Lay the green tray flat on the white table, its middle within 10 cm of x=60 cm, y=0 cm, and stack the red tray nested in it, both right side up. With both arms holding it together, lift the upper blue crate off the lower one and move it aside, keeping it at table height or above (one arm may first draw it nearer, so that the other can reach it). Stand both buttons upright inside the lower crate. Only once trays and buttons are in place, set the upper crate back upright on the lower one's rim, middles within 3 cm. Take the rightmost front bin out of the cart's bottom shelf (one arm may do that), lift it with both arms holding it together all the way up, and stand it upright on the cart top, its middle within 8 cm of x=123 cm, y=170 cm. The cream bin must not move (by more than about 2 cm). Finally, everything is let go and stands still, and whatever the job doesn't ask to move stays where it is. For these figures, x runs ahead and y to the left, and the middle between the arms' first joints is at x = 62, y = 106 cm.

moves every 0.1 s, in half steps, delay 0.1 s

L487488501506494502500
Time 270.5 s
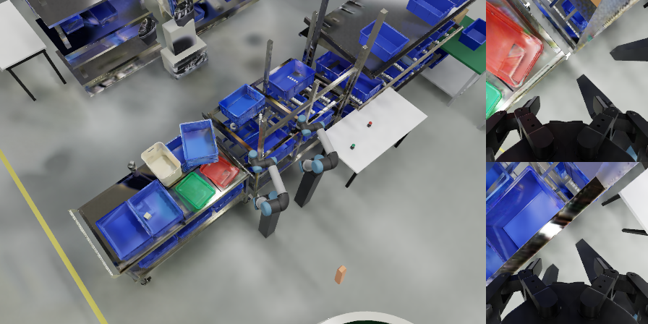C563 R644999711500600503600500497085 L528999613499600500600501499085

L452458503520476506500
L403410499537450513500
L360364481551428521500
L337328451559416527500
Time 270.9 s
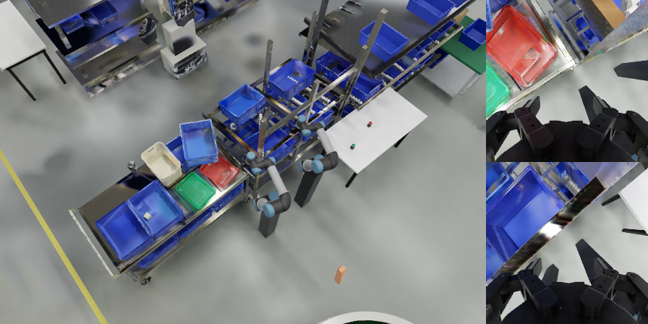C563 R644999711500600503600500497085 L513999613489598518597506525085

L338312417562416530500
L359312398557422530500
L395340396547436527500
L437392422531458519500
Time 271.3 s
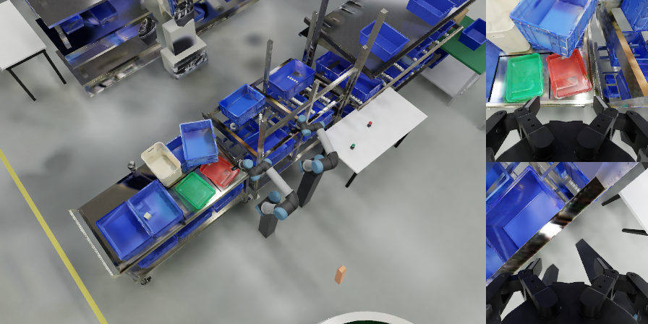C563 R644999711500600503600500497085 L487999597457581539571504571085

L474452460513482509500
L494490491
hold
hold
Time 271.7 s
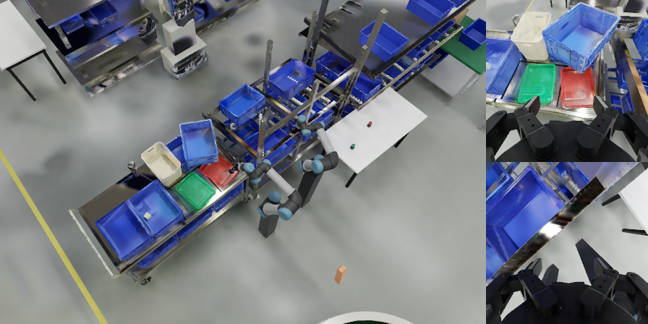C563 R644999711500600503600500497085 L483999592450577540565502576085

hold
L495506504
L476518513496500495500
L452536527491498492500
L424560540485498487500
L403584549481498485500
L382608555479500481500
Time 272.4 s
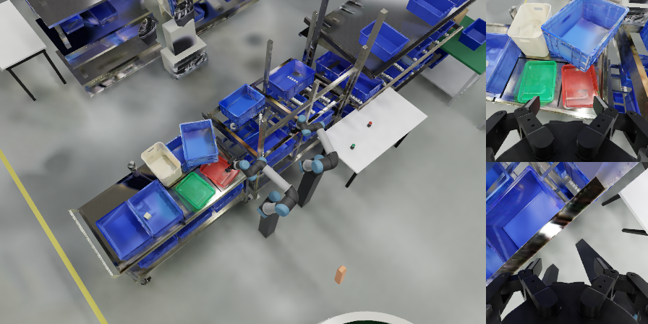C563 R644999711500600503600500497085 L474999597455582534564504576085

L370632554479500478500
L363658551478500475500
L361682543477500474500
L365704533478500472500
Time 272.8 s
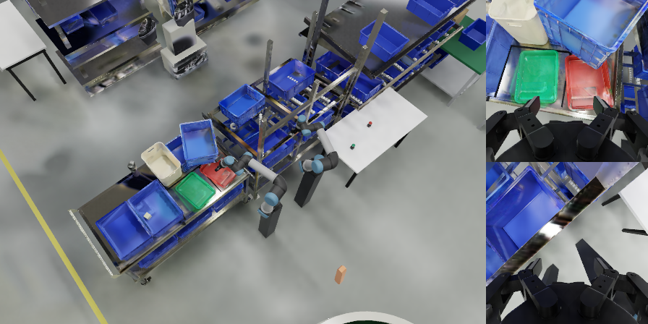C563 R644999711500600503600500497085 L447999608469593521565505576085

L374718520478500472500
L391726507481500472500
L407724497482500473500
L424714486485500475500
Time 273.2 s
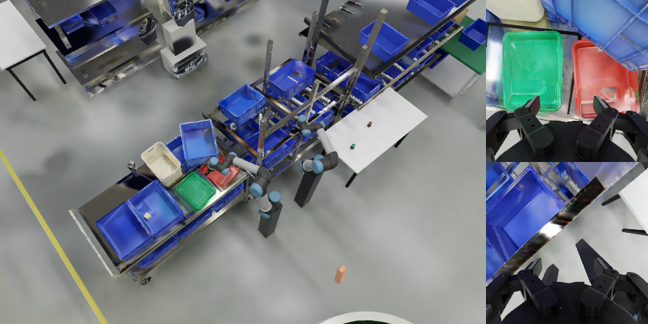C563 R644999711500600503600500497085 L426999610486599508566503575085

L442696482486500478500
L459666479489500480500
L474628482493500485500
L485580487497500491500
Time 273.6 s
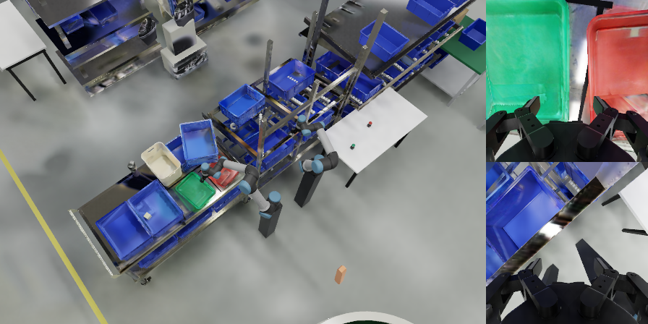C563 R644999711500600503600500497085 L417999607499600501566500575085

L495536494
L499510497
hold
hold
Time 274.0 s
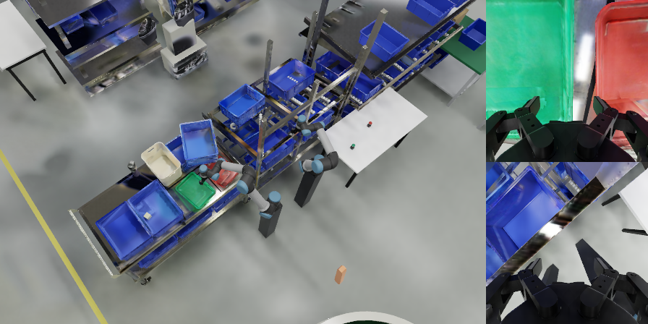C563 R644999711500600503600500497085 L416999606500600500566500575085

hold
R500500500500500500460 L501514498500500500479
R500500500500500500460 L503526499500500500479
R500500500500500500460 L503536499500500500480
R500500500500500500468 L503532499498500499494
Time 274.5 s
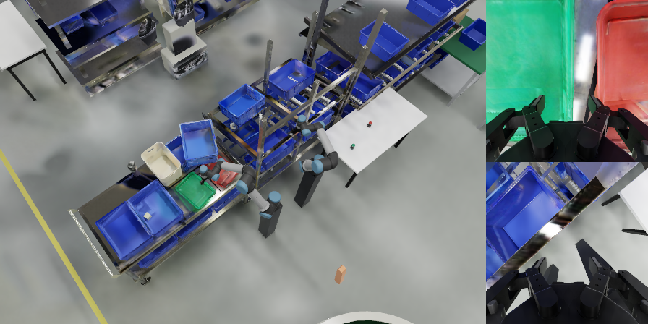C563 R644999711500600503600500497055 L416999606500600500566500575064

R500500500500500500484 L503532499498500499480
R500500500500500500493 L504534501498500499480
L503536502500500500481
L503534502500500500495
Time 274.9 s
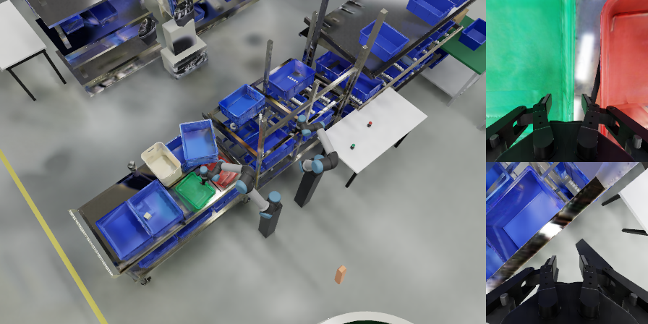C563 R644999711500600503600500497038 L417999606500600500566500575044

L504534501
L504536501
L504538501
L502538501
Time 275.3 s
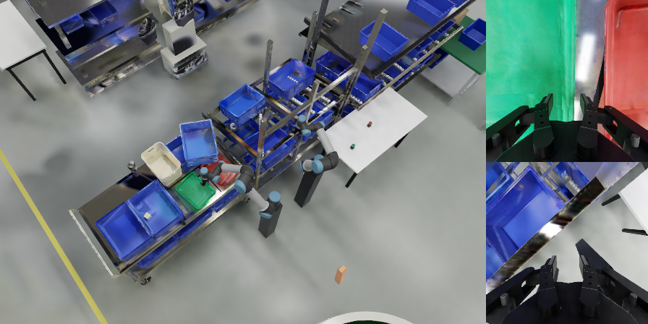C563 R644999711500600503600500497038 L417999606500600500566500575044

L503534499
L503524499
L504514501
L504508501498500499494
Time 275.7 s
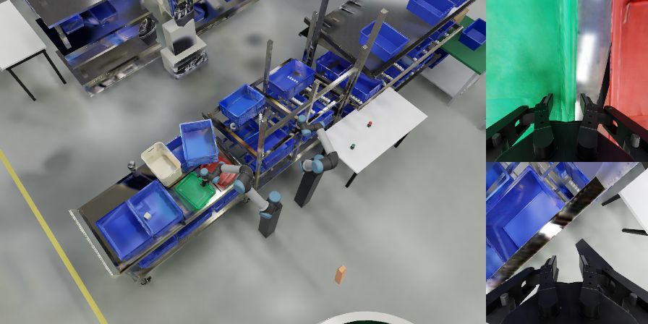C563 R644999711500600503600500497038 L417999607500600500566500575044

L503506499498500499494
L503506499498500499483
L503506499500500500488
L503504499500500500484
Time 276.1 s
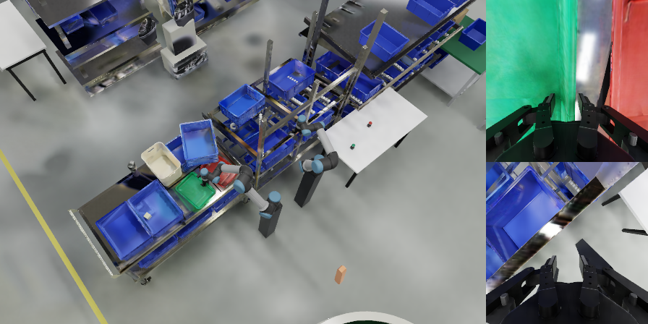C563 R644999711500600503600500497038 L417999606500600500566500575028

L502502501500500500494
L503502499501500498490
L503502499501500498491
L503502499499500497484
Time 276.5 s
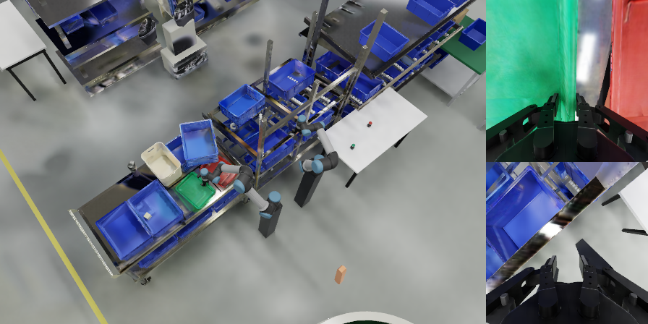C563 R644999711500600503600500497038 L417999607500600500566500575026

L503502499498500499484
R503492492500502500500 L503502499498500499474
R505484482497504501500 L503502499500500500474
R509478477497506501500 L503500499500500500474
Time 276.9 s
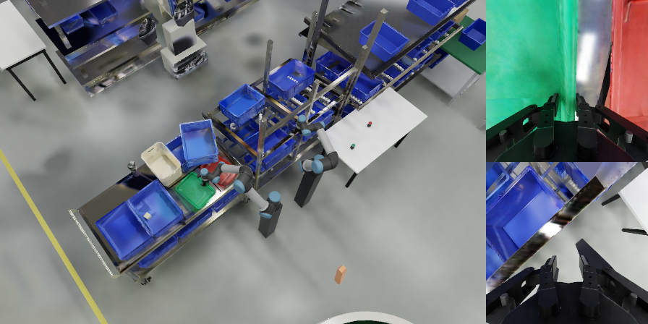C563 R645999710500600503600500496038 L417999607500600500566500575026

R509478477497506501500
R509476477498506499500
R509476477497506501500
R509476477497506501500 L503498499
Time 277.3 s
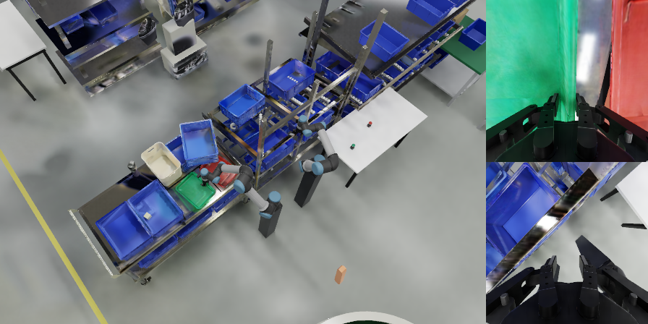C563 R646999705501600501600499493038 L417999607499600500566500575026

R509478477497506501500
R506476477498508499500 L503494499
R506474477498508499500 L501490498
R506474477497508501500 L501486498
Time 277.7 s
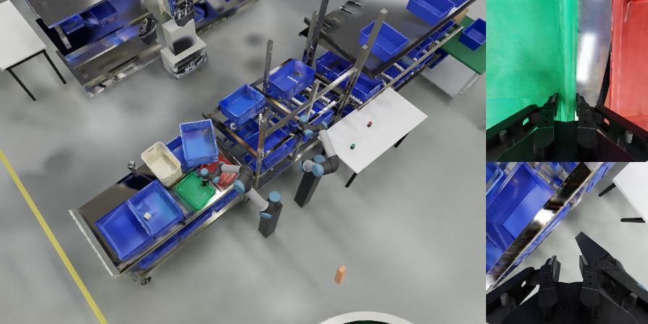C563 R647999701501600499599499488038 L417999606500600500566500575026

R508474478497508501500 L501484498
R508476478497508501500 L500484500
R506474477497508501500 L500484500
R507474476497508501500 L499484497
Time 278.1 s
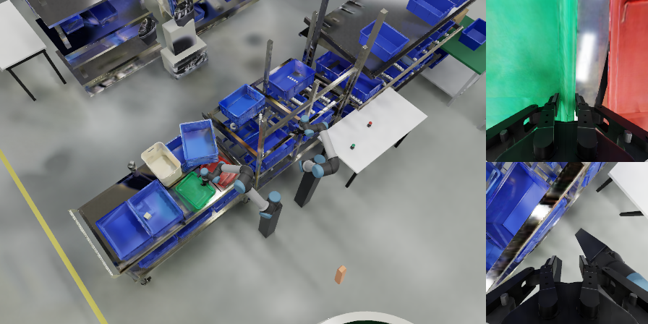C563 R649999697500600497599499484038 L417999606500600500566500575024

R504480483497506501500 L498484499
R504460469493518500500 L506452480
R501438452488528499500 L512416462
R499418438483540500500 L518390446500500500479
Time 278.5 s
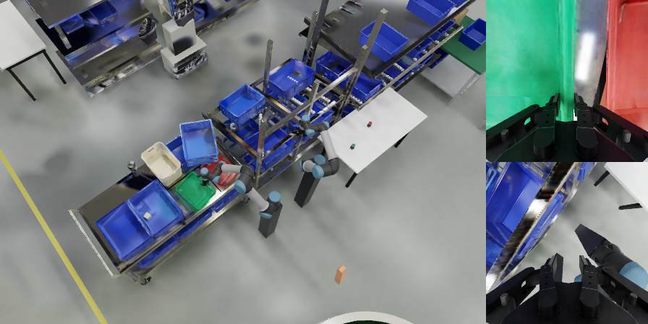C563 R649999691500600492597498474038 L419999603500600500566500575020

R497422442483540500500 L518390446500500500480
R494422445483542500500 L518388449500500500481
R493422447483540500500 L516386453500500500482
R492422445481540499500 L508378471500500500485
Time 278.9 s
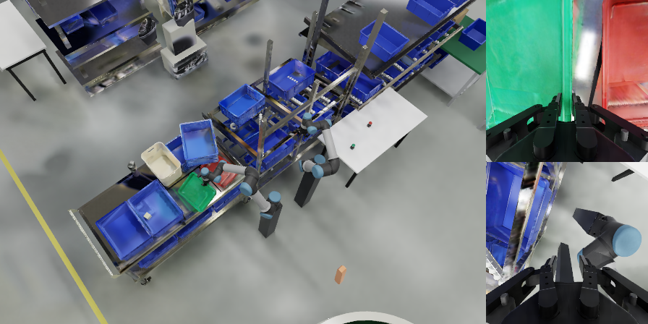C563 R648999680496598481587494451038 L422999594501600500566500575013

R493422444480540501500 L502370487502498501487
R494422445481542499500 L502366497502498501488
R494422445483542500500 L507366497502500501490
R493422447483540500500 L519370494499500502491
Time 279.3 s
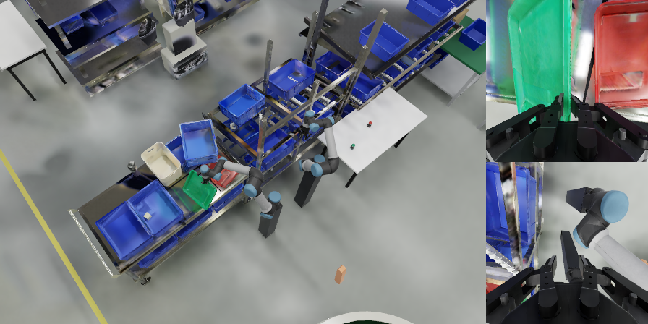C563 R647999670490595471571486431038 L423999592501600500566499575010

R492422445483540500500 L527372492501500503491
R492422445481540499500 L545376487
R492422445481542499500 L555378487
R493422447480542501500 L566382482
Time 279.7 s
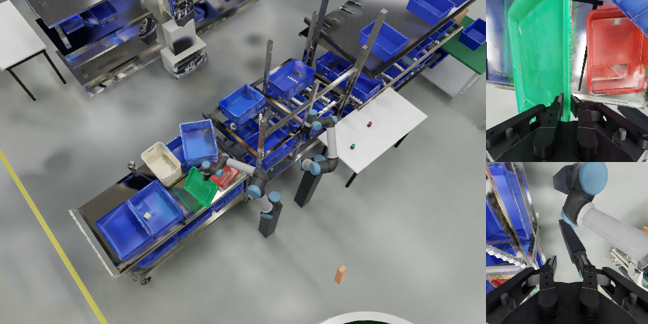C563 R646999660482591464552477418038 L431999590501600500566500575010

R493422447482542502500 L569384482
R496450468488526499500 L544422489
R498480489496510499500 L517462497
R499500502 L499490502
